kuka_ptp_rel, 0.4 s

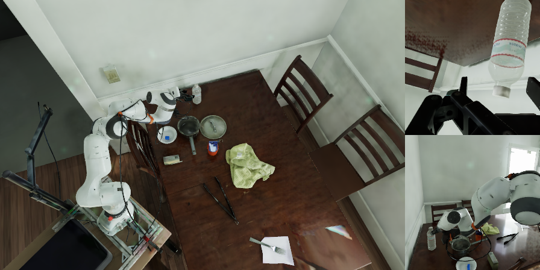R joints 47 52 -46 -91 -53 180 84, 819 170 194, 79 -21 -58, 9 97 -22, 75. Camera 60 -588 1692, 34 29 -89, 64 -76 0

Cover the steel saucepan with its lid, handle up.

PTP_REL {A1 -25.33, A2 -8.86, A3 26.74, A4 -3.78, A5 4.93, A6 -4.10, A7 -30.66}
GRIP(68.4)
